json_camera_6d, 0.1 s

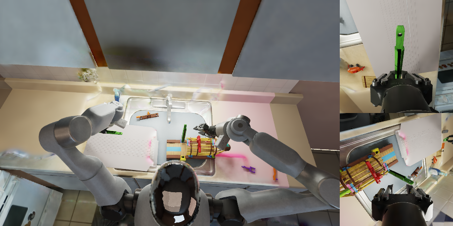R 146 96 1062, -47 8 88, -74 -58 -34, 37. L -398 110 1182, -42 38 82, -27 81 -52, 19. Camera 1228, 1 -52 -85
{"right": {"position": [0.146, 0.096, 1.062], "rotation": [-0.481, 0.810, -0.335, -0.739, -0.581, -0.341], "gripper": 0.037}, "left": {"position": [-0.398, 0.110, 1.182], "rotation": [0.866, 0.438, 0.242, -0.266, 0.813, -0.518], "gripper": 0.019}}

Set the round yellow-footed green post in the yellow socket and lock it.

{"right": {"position": [0.139, 0.095, 1.061], "rotation": [-0.421, 0.865, -0.274, -0.767, -0.500, -0.402], "gripper": 0.038}, "left": {"position": [-0.364, 0.115, 1.174], "rotation": [0.902, 0.388, 0.189, -0.234, 0.808, -0.541], "gripper": 0.000}}
